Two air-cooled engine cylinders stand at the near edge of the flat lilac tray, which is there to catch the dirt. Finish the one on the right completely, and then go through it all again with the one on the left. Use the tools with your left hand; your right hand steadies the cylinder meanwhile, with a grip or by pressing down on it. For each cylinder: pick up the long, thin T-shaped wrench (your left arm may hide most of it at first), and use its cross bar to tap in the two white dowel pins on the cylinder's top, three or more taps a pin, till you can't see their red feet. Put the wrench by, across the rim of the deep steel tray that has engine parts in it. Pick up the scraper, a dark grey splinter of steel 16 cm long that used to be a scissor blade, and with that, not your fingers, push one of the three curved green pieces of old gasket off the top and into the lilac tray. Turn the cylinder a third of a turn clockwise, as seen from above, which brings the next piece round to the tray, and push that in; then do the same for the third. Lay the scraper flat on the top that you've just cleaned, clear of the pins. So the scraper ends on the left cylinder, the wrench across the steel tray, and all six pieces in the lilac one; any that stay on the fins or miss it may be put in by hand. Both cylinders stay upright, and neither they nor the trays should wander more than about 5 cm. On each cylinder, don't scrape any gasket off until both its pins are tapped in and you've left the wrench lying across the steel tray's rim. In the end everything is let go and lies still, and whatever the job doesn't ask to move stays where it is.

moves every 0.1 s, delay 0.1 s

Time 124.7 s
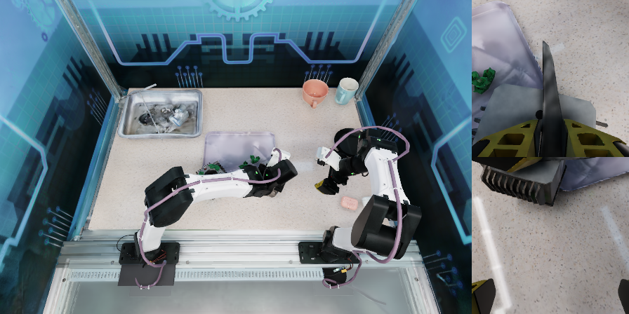C560 R569710352444581516531503595092 L531721357531571563590500456017

L497503502
L498503501
L498503501
L498503500
L498503500
L498503500
L498503500
L498503500
L498503500
L498503500
L499503500
L499502500
L498503500
L499502500
L499502500
L499502500
L499502500
L499502500
L499502500
L499502500
L499502500499500501514
L499502500499500501509
L499502500499500501507
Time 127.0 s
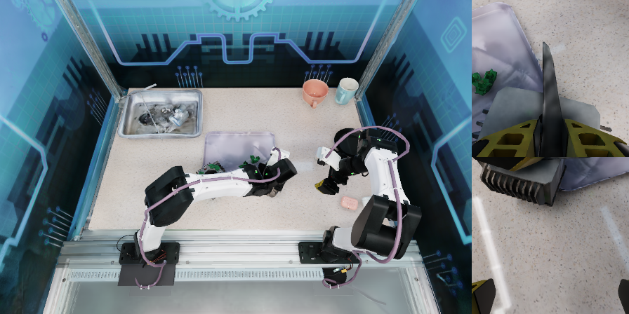C560 R569710352444581516531503595092 L530721359530571564591501458027

L501501496
L501501495
L501501495
L501501495
L501495495499501501504
L502489496
L498475494
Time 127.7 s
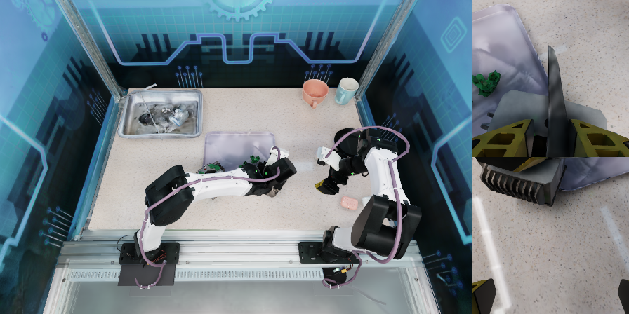C560 R569710352444581516531503595092 L530721359529571564591501458029

L496461492
L497459492
L487458501501497495500
L479455512503494492500
L471452520504491491500
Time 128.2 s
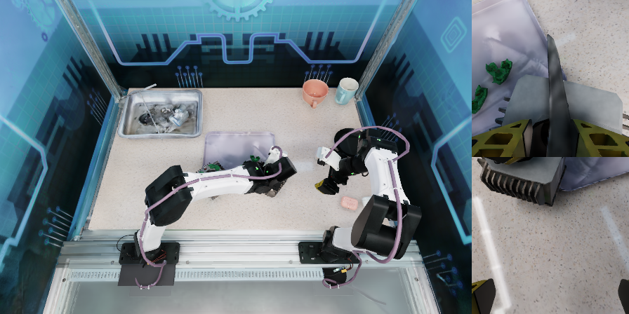C560 R569710352444581516531503595092 L524720358521576562591508459029

R494499502500497499500 L464455526505490490500
R487498504500495499500 L463461526505489490500
R482497506500493499500 L464466524505490491500
R484498505500494500500 L478467518506493491500
R479498508499493500500 L478466519507493490500
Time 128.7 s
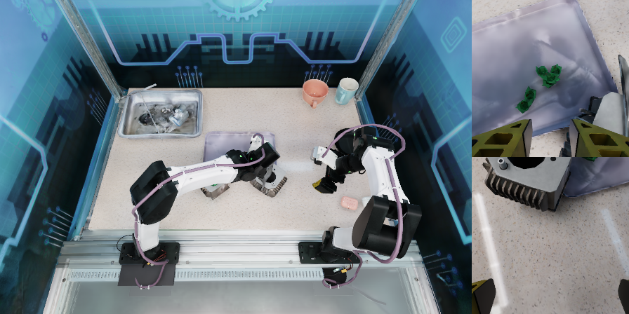C560 R565709353444582513525501597092 L508717368512576564596508472029

R473497510499491499500 L476465521507493490500
R464495513499488499500 L470464526508491490500
R473497510499491499500 L480461523509493489500
R474498510499492499500 L481462522509493489500
R472499511499491498500 L481463523510494489500
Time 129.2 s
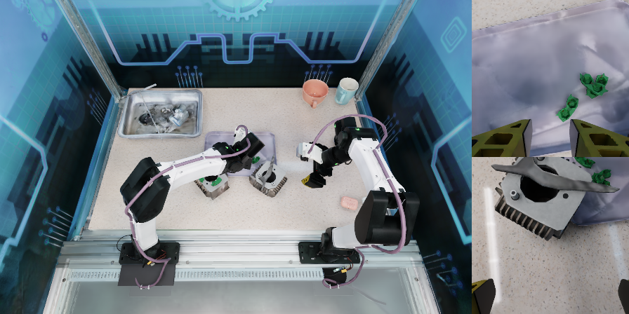C560 R554708357443582505510501599092 L496717374504577564598509483029

R465498513500488498500 L474463528510492489500
R473499511500491499500 L481463525510494490500
R474501510500492499500 L482462525511495490500
R472502510499491498500 L482462524511495490500
R464502512500488498500 L477463528511494491500
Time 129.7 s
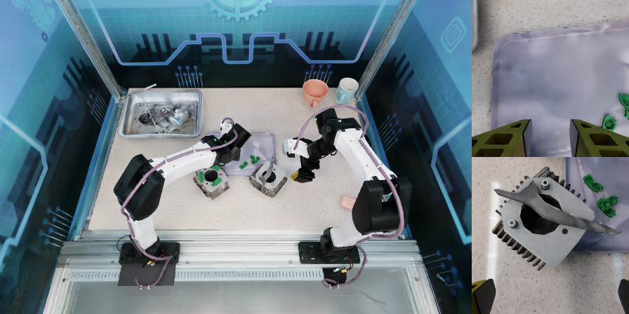C560 R544707360444583497496501600092 L485717381497577564599509494029

R472502510500490499500 L482462525511495491500
R473503509499491499500 L482463525511496491500
R471503510499490498500 L482463525512496491500
R464504511499486498500 L476463529512494491500
R472505505499489498500 L482463525512496492500
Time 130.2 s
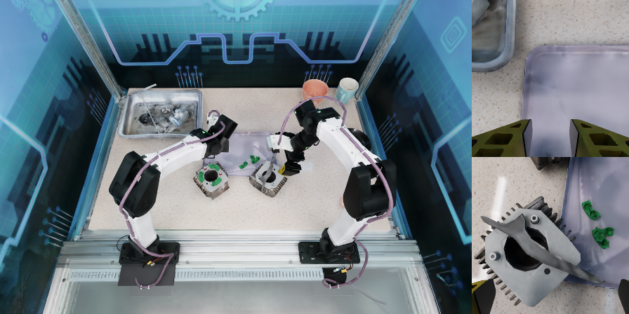C560 R529707367446584489480499598092 L472717390489576564599509506029

R474506502498489497500 L483463526512496492500
R473505501497487497500 L483464527512496492500
R466505504497484497500 L477464532512495492500
R475507498496487497500 L483464530512496493500
R477507495496487496500 L484463532513496493500
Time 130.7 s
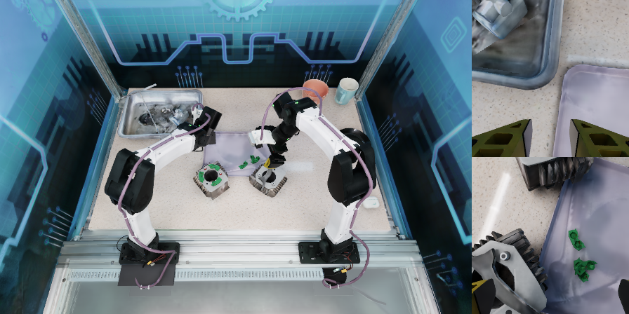C560 R517708372448584484467497594092 L460717396483576563598509517029

R476506495495486496500 L486464535513496494500
R468506500496484496500 L480466538513495494500
R476509495495487496500 L484470534512496495500
R479510492494487495500 L483471533512496495500
R478509492494486494500 L483469536512496495500
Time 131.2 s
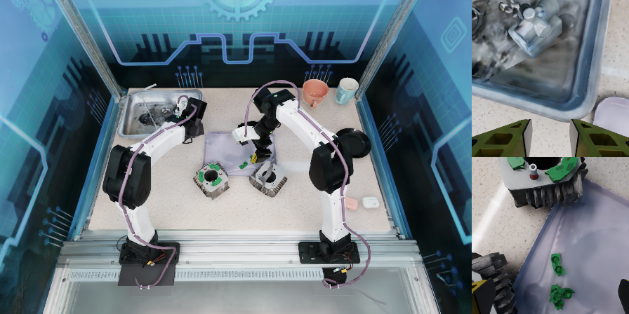C560 R505708376452585478453496588092 L448716403476575562596508527029

R471509497495484494500 L478468540513494496500
R478511491494486494500 L482468535512496496500
R486517483492489494500 L481469533512496497500
R492520479492492493500 L480470534512496497500
R488522481493493494500 L474470538512494497500
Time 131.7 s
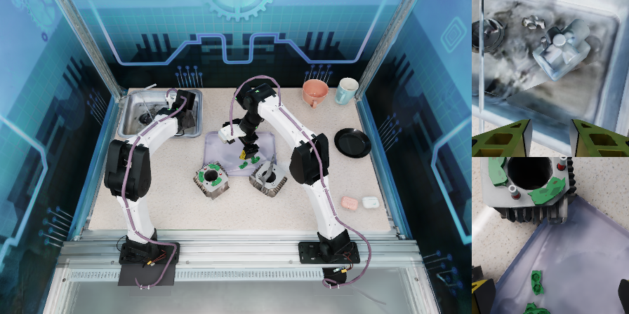C560 R494710379457586472441496580092 L438715412471574560593507536029

R489520484495494495500 L480471533511495498500
R490523483495495496500 L480472532510496498500
R492525483495497496500 L478473532510496498500
R492528483496498496500 L474474533509496499500
R489525485498498498500 L468479533508496499500
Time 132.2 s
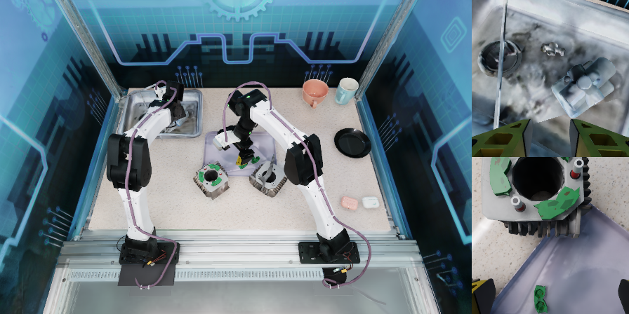C560 R490718374462586466436502577092 L426715423465572559588505547029

R488520488 L468482532508498499500
R490511492 L478482527508501499500
R493504495 L479483528508502499500
R495498496 L479483532509504499500
R497497495 L475483537510504499506
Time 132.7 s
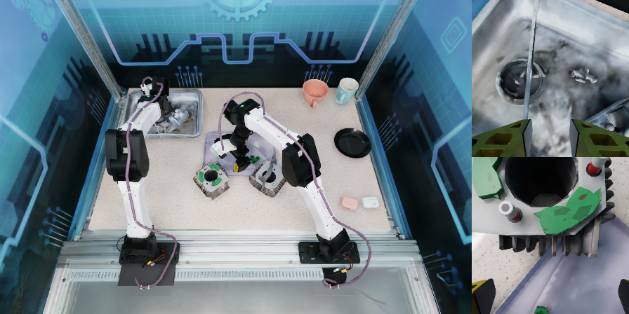C560 R488724372463586465435503576092 L414719429462573556586505551029

R498497493 L472484537510504500506
R498497493 L481479532511504500500
R499496492 L487475531512505500500
R499495494 L492472531512505500500
R499494496 L491470533513505500500
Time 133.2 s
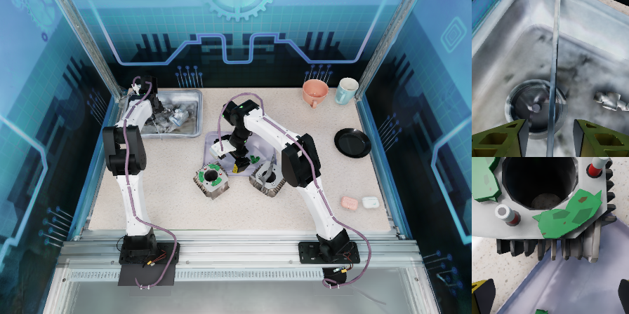C560 R487725372463586465435504576092 L403725435462575554586506551034

R500495499 L490472530512504500500
R501497500 L492473524511503500500
L494473523511503501500
L497473522511503501500
L497473522511504501500
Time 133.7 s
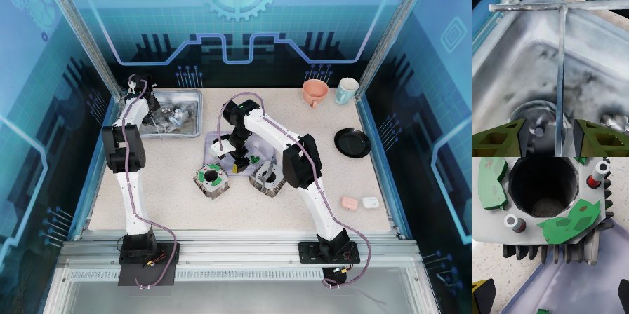C560 R487723371463586466436503576092 L398726439463574555586505551034

L496473522511503500500
L494472522511503500500
L495470521511503501500
L498470519511503501500
L501470517511503501500
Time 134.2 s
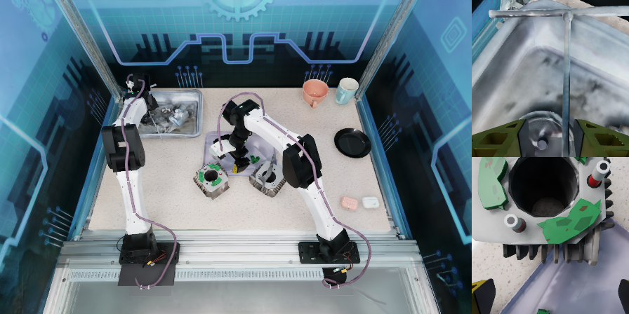C560 R487723371463586466436503576092 L396727441463574556586505551034

L503470517511503501500
L503470517511503501500
L503470517511503501500
L503471517510503501500
L502473514509502500500
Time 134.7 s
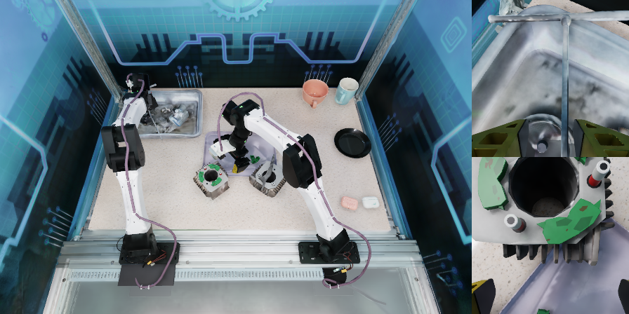C560 R487723371463586466436503576092 L396725443464573559587503550034

L502480510507501500500
L501489504504501500500
L501493500
L501494499
L501496498
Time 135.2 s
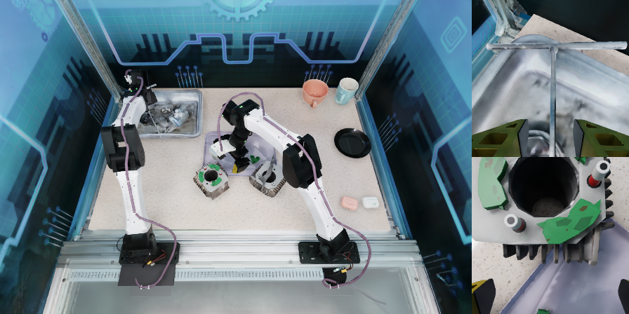C560 R487723371463586466436503576092 L396721446465569563587500548034

L501496497
L500496497
L500496497
L500497497
L500498498
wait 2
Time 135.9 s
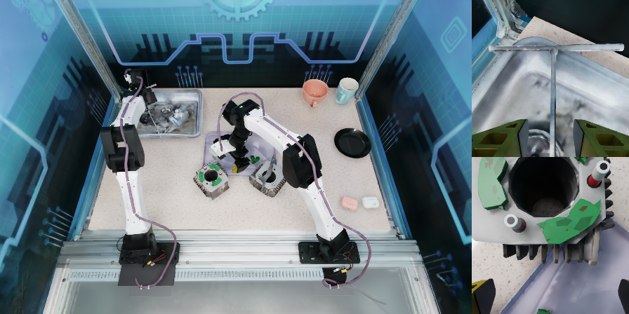C560 R487723371463586466436503576092 L396720446465568564587500548034

L500502499
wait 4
R498504498 L500506500
R496507496 L500510501
R494511494 L499517502
R490511495 L499519505
R488507497 L499519505
R486504498503500502500 L499519506501500500496
